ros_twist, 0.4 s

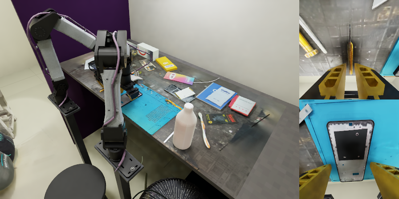R 258 16 28, -1 -1 -100, -3 -100 1, 86. L 224 169 22, -2 1 -100, 0 -100 -1, 19. Camera -199 -588 621, 56 53 -64, 69 -72 1

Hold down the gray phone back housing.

right_twist: {linear: {x: 0.067, y: -0.051, z: 0.076}, angular: {x: -0.01, y: -0.02, z: -0.10}}
right_gripper: {position: 0.087}
left_twist: {linear: {x: 0.064, y: -0.064, z: 0.082}, angular: {x: -0.10, y: -0.33, z: -0.18}}
left_gripper: {position: 0.000}
